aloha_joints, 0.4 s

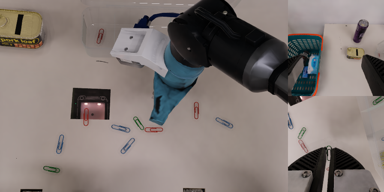R joints 37 93 -62 -1 58 -29, 247 -96 67, 8 6 -100, 93 -37 5, 6. L joints -1 42 -69 0 68 0, 213 290 338, 80 0 -60, 1 -100 2, 94. Camera 7 -11 699, 34 -7 -94, -1 -100 7
[-0.013, 0.739, -1.202, -0.006, 1.191, 0.004, 1.00, 0.645, 1.620, -1.077, -0.012, 1.014, -0.505, 0.07]

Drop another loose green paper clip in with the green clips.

[-0.013, 0.739, -1.202, -0.006, 1.191, 0.004, 1.00, 0.788, 1.682, -1.232, -0.184, 0.979, 0.031, 0.02]
